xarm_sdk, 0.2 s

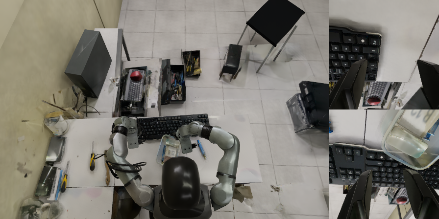R 285 -20 132, 13 7 -99, -20 98 4, 36. L 308 233 109, 2 12 -99, -16 98 12, 59. Camera 15 49 1096, 40 1 -91, -2 -100 -2
right.set_servo_cartesian([284.8, -19.8, 132.4, 177.5, 8.0, -168.9])
right.set_gripper_position(369)
left.set_servo_cartesian([308.5, 233.3, 108.8, 173.1, 2.1, -171.1])
left.set_gripper_position(614)

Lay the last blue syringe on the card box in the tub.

right.set_servo_cartesian([275.1, -82.1, 96.5, 179.3, 5.3, -164.1])
right.set_gripper_position(379)
left.set_servo_cartesian([308.7, 233.1, 109.0, 173.0, 2.1, -171.1])
left.set_gripper_position(604)
